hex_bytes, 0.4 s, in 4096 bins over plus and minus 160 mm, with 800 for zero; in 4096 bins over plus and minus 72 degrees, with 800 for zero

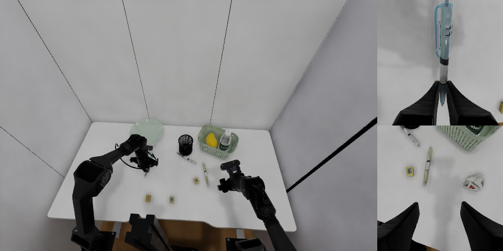R 191 782 317, -14 88 45, 96 0 30, 59. L -206 911 430, 5 99 -15, 98 -8 -19, 10. Camera 965, 1 78 63, 100 -2 0

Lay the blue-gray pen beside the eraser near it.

8008008008008008006517D18027C77FE808801F4E
